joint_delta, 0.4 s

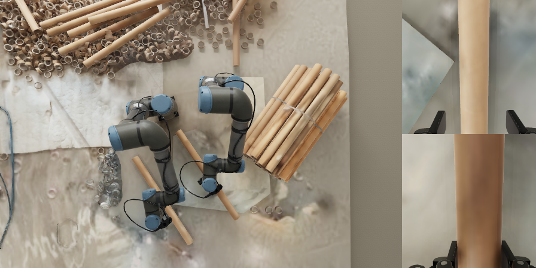R joints -287 -110 -107 -54 90 -36, -491 66 56, 0 0 -100, -33 94 0, 46. L joints 86 -114 -97 -61 90 -23, -594 392 91, 0 0 -100, -32 95 0, 68. Camera -248 62 1624, 2 -1 -100, -25 -97 1

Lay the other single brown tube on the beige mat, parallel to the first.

R500486490523500500460 L500500500500500500501
